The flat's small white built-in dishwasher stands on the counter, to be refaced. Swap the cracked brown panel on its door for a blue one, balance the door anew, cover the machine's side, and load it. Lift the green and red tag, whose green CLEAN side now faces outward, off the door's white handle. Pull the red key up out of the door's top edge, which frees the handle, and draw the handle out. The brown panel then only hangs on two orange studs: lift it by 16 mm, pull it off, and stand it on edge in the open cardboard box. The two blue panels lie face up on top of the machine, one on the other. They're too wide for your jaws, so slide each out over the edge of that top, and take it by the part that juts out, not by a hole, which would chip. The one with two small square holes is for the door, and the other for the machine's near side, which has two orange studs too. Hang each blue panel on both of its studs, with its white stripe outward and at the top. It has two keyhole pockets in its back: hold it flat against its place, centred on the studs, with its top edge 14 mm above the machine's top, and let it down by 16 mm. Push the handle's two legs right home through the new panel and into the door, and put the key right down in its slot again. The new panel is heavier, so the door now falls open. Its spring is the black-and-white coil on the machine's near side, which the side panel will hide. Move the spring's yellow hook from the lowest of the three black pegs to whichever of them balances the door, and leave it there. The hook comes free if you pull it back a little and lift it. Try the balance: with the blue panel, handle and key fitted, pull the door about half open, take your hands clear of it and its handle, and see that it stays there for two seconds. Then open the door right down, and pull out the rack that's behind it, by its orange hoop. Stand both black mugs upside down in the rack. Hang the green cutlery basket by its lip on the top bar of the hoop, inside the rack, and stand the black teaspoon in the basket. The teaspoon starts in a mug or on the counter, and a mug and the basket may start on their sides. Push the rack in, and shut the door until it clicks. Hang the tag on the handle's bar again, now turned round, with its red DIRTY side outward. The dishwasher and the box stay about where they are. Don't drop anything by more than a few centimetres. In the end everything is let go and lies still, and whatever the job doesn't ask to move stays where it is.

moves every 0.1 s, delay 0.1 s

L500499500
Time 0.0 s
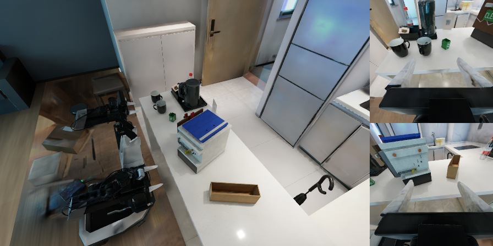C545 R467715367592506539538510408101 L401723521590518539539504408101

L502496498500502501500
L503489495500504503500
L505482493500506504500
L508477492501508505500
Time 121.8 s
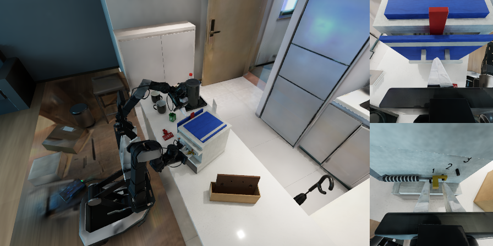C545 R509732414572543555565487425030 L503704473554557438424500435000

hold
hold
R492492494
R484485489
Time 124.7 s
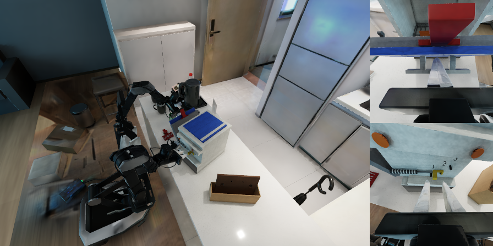C545 R501724409571543556566487426030 L498721480563533429425502434000

L497513503
L497514504498500500500
L497512503
L497513503498500500500
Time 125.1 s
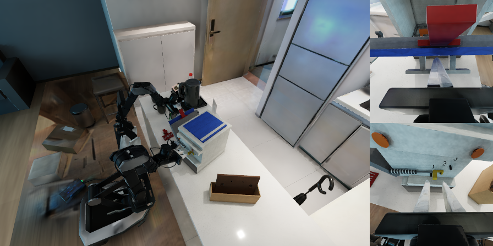C545 R501724409571543556566487426030 L497724481563529428424502434000

L498511503
L499509502
L499506501
L499504500
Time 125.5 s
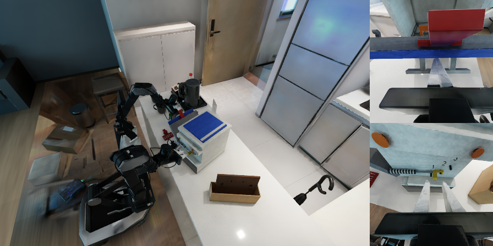C545 R501724409571543556566487426030 L496726482563527428425502434000

L500503500
L500503500
L500503500
L500502500
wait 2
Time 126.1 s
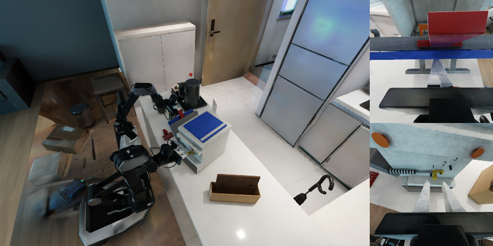C545 R501724409571543556566487426030 L496727482563528428425501434000

hold
L491497510
L482493521
L479490527
L483487523
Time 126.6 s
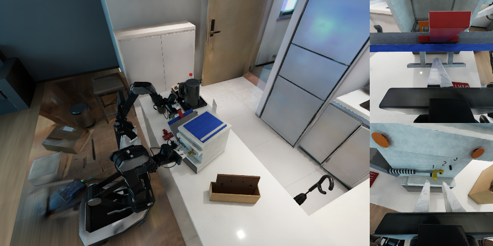C545 R501724409571543556566487426030 L492727486563528427424500435000

L486489517
L491493510
L493495508
L492495507
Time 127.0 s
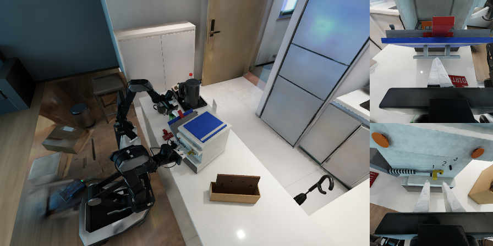C545 R501724409571543556566487426030 L488724492563528428425500434000

L492494508
L494494507
L494495506
L494495506
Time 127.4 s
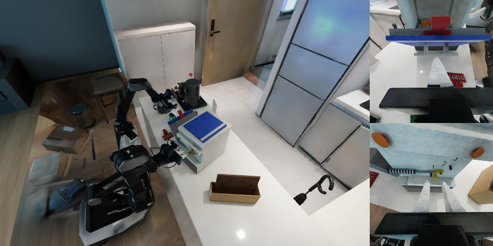C545 R501724409571543556566487426030 L485723495563528428425500434000

L494495506
L495495505
L497496503
L498497501
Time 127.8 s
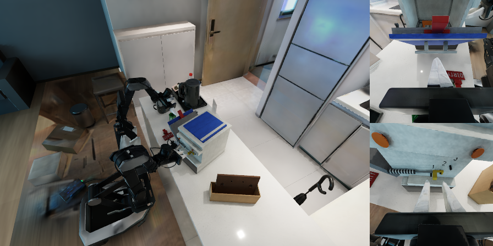C545 R501724409571543556566487426030 L483723497563528428425500434000

L499497500
L499497499
L499497499
L499497499
L500498499
hold
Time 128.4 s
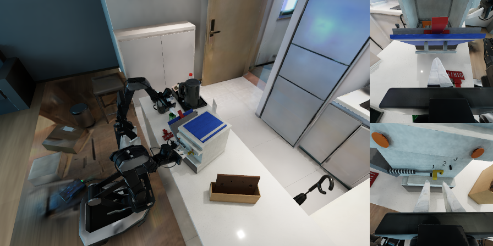C545 R501724409571543556566487426030 L483722497563528428425500434000

hold
hold
hold
hold
hold
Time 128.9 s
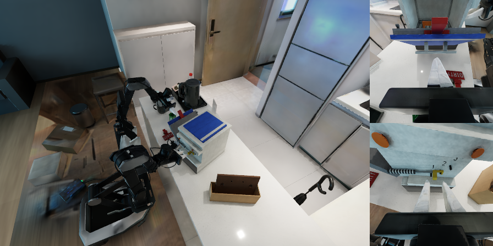C545 R501724409571543556566487426030 L483722497563528428425501434000

hold
hold
hold
hold
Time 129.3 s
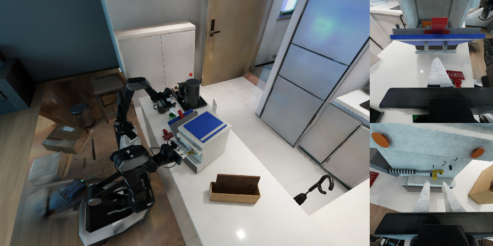C545 R501724409571543556566487426030 L483722497563528428425501434000

hold
hold
hold
hold
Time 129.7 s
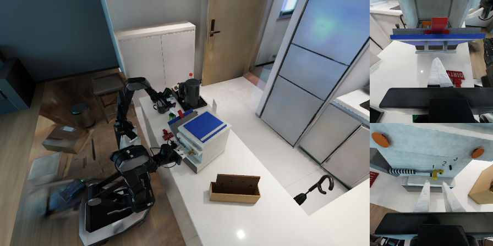C545 R501724409571543556566487426030 L483722497563528428425501434000

hold
hold
hold
hold
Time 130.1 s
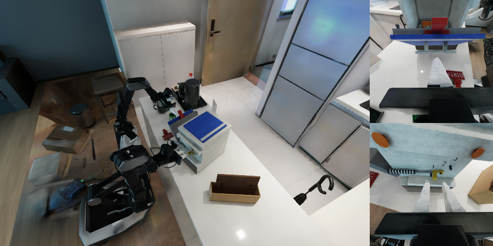C545 R501724409571543556566487426030 L483722497563528428425501434000

hold
hold
hold
hold
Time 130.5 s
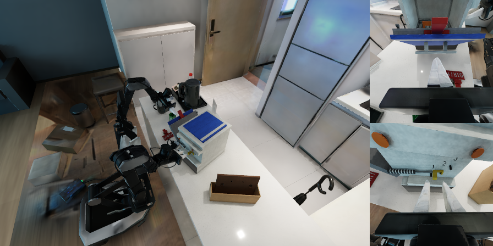C545 R501724409571543556566487426030 L483722497563528428425501434000

hold
hold
hold
R502496492503496503471 L504486506501495501500
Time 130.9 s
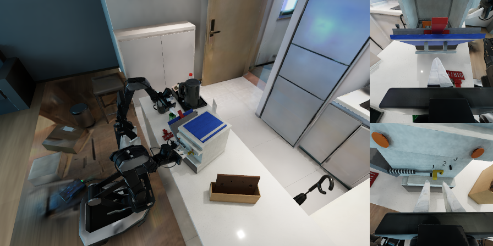C545 R501724409571543556566487426030 L483722497563528428425501434000

R503492485506493505471 L507473511504491503500
R509486477507495505484 L510460513506489502500
R508489484504499502500 L507471508504493500500
R513474481503499500500 L507468502506493503500
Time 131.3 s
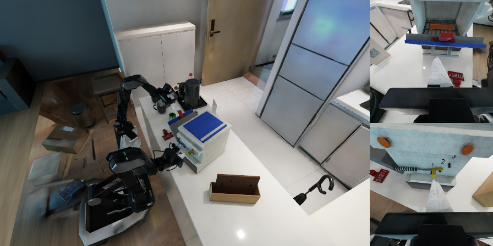C545 R501723404562544565573498432000 L485713501570534437432501426000

R514459477503494500500 L509462498509489509500
R521449476503497496500 L511456483510494506500
R522453481501499494500 L510463470509500504500
R518460487499498496500 L509480464508502508500
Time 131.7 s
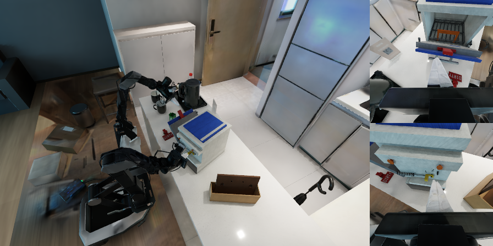C545 R505710398557542571578500437000 L488700499572548450441504419000

R513474491 L507492476505502506500
R515475493500499497500 L505498473503504504500
R518475494500496498500 L502505469505505507500
R525468492500496497500 L502506458505508508500
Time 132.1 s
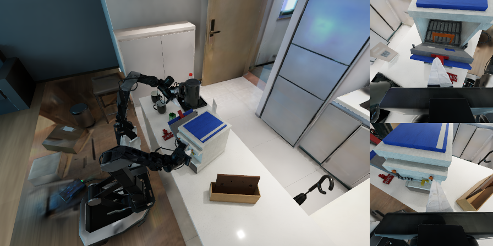C545 R510699395555541573580498440000 L490697489566557452439505421000

R519479494500498498500 L502503470503506505500
R523486493503497498500 L499505472503505505500
R529489493505494499500 L494508469505506507500
R538489490505494499500 L492509460505509508500
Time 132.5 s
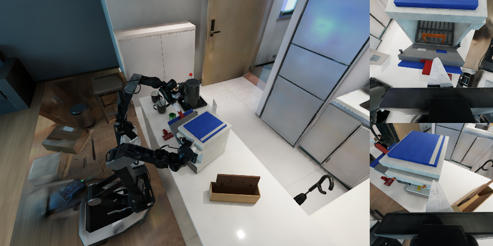C545 R517690393551537577584497446000 L490699478557565451433504426000

R527495492503497500500 L495507472503506505500
R526500503503496500500 L494511478502505504500
R528501514504493500500 L489517479503505506500
R525502513503494500500 L491514481502504505500
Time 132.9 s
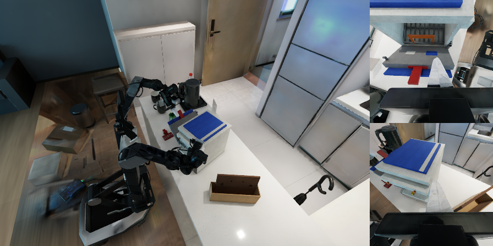C545 R528688393546532583588499452000 L487702467548571449427502432000

R520506520501495501500 L496520489501502503500
R518503528500495500500 L499525498
R514501525500495499500 L498524500
R515503525500495500500 L496523503
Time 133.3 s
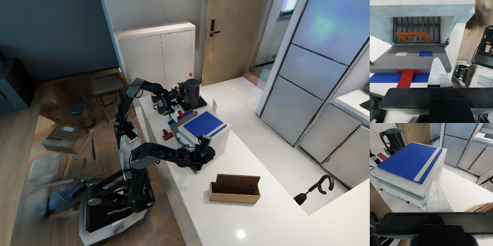C545 R535689401539531586591500458000 L486709463544574449425500434000

R518503528500494500500 L496523505
R514503525500495500500 L495520505
R508504512 L492521510
R503502502 L489523514
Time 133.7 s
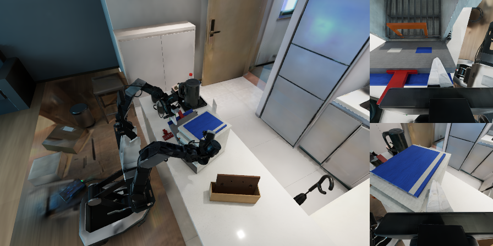C545 R540690411534532589593500464000 L484717464545573449424501434000

L487529517
L487532517
L489534514
L491535512
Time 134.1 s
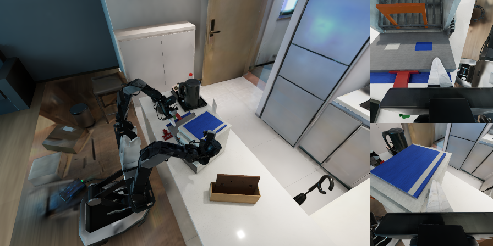C545 R540690411534531589593500464000 L481726469545573448424501435000

L493536508
L495537506
L496527504
L492507508
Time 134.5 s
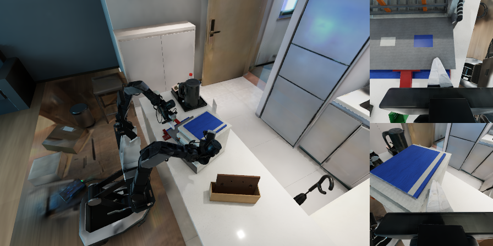C545 R540690411534531589593500464000 L479737471545573449425501434000

L491491511
L491486512
L495490508
L496493506
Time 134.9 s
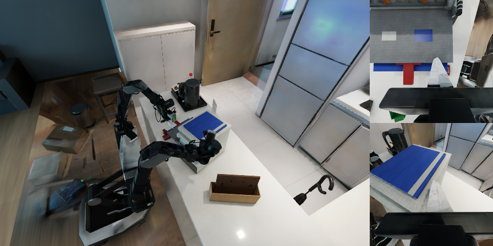C545 R540690411534531589593500464000 L476735474545574450425501434000

L495494506
L496493507
L497493506
L496494505
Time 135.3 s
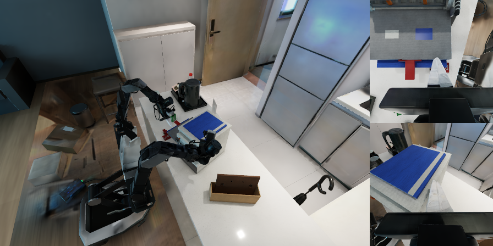C545 R540690411534531589593500464000 L474733476544574450425500434000

L496494505
L497494505
L498496505
L499497503
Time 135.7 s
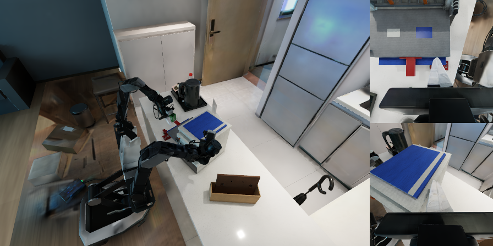C545 R540690411534531589593500464000 L473731478544574450425500434000

L500498502
hold
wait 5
R496496488501500501500 L512491495496499496540
R491492476502501502500 L523482490493498492540
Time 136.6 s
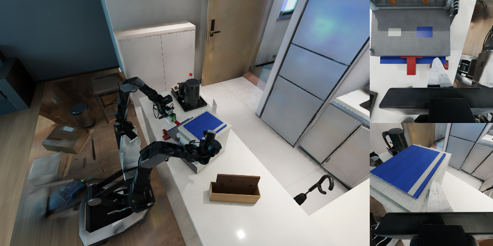C545 R540690410533531589594500465000 L473730478545574449425500434005

R491490469501502501500 L528479489492498491540
R496494479503504505536 L526479488491499492540
R502500489506506509536 L527478488490499491540
R504504494507506509527 L525479488491499491538
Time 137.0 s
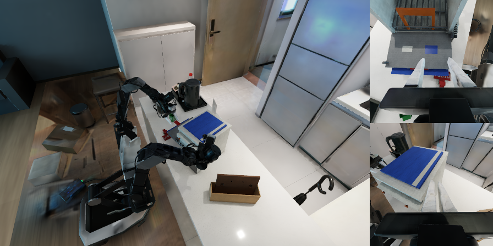C545 R538687402535530589592507462019 L483721475555561443427501432066

R503507494507506510508 L523478488491499492522
R503506495508506511500 L522475486491500492509
R503505495507505510500 L520475486491501492500
R503505495507504509500 L518474486491502491500
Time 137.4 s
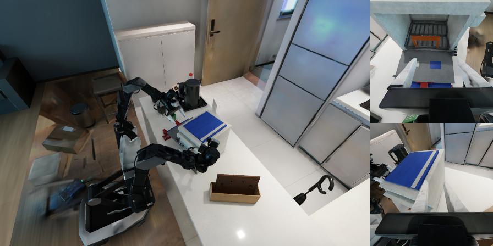C545 R539689401538526589586525456036 L492710471562546437428501430096

R503505495508505510500 L518473486490502491500
R502506495507505510500 L516475487491502492500
R501506495508505511500 L515475485491503492500
R501506494510506513500 L515474483491503492500
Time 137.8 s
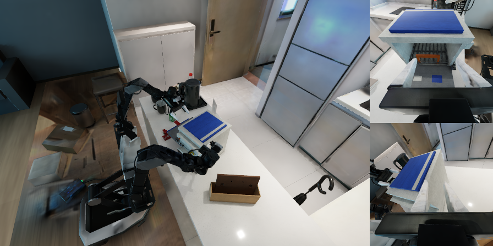C545 R540690399540522589578542454036 L499699467565530430427500432096

R500505495506504509500 L511482486494503494500
R499506495507503509500 L512495483497502497500
R499504494510504513500 L516503479
R498507493512505515500 L519508473
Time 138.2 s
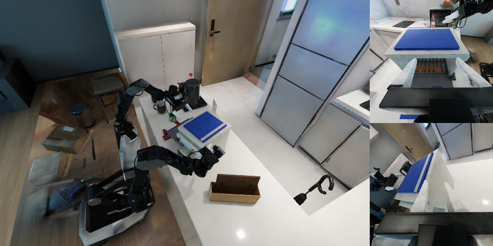C545 R540692398542518589567560456036 L503692462565519427425501434096

R497506493512505515500 L519509473
R498505495506503509500 L512508481
R497505495507503509500 L504505490
R496504495511504513500 L501504496
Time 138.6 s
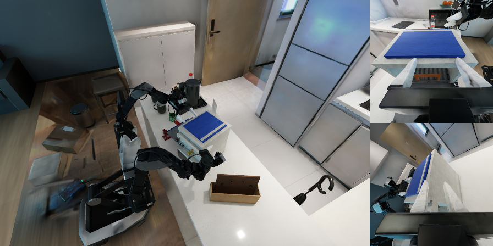C545 R540693396544514589552576462036 L509694455565519426425501434096

R493506494512504515500 L500502497
R492505493512503515500 L500502497
R492504493512503515500 L500502497
R491504493512503515500 L499501497
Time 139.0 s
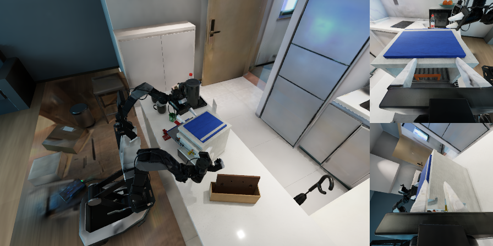C545 R538694394546508588532591475036 L509694455565519426425501434096

R490504494511502514500 L500501498
R490503495510501511500
R492502496508501509500
R493502496506501508500
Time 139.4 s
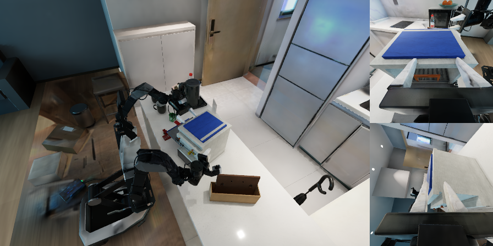C545 R534695392547503588514598489036 L509694454564519426424501434096

R493501496507501508500
R492501496507501508500
R493502497505501507500
R496502498503500504500
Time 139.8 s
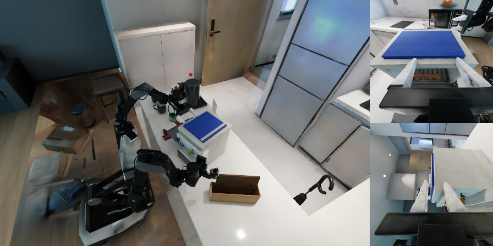C545 R532695391548501588502600498036 L509694454564519426425501434096

R498499499
hold
hold
hold
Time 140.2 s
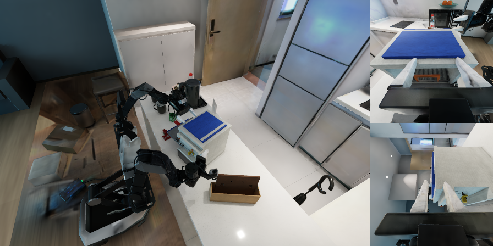C545 R531695391548500588501600500036 L509694454564519426425501434096

L503502496
L506504493
L510504487
L513502484
L513502483
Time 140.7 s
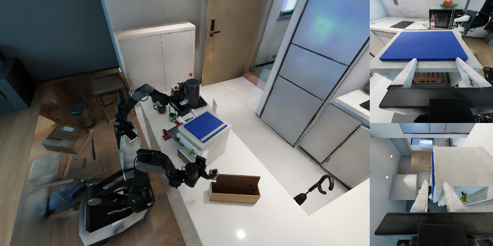C545 R531695391548500588500600500036 L512694451565519426425501434096

L511502485
L509502488
L505501493
L504501494
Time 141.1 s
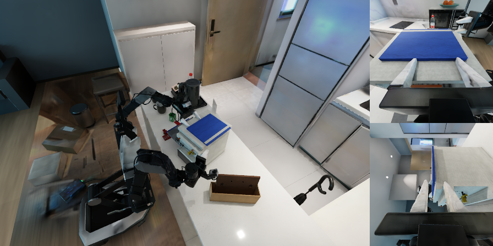C545 R531695391548500588500600500036 L516695447565519426425501434096

L504501494
L505501493
L504501493
L505501493
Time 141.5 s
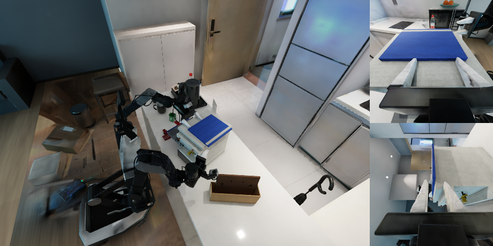C545 R531695391548500588500600500036 L518695445565519426425501434096

L504501493
L502501496
L500501498
hold
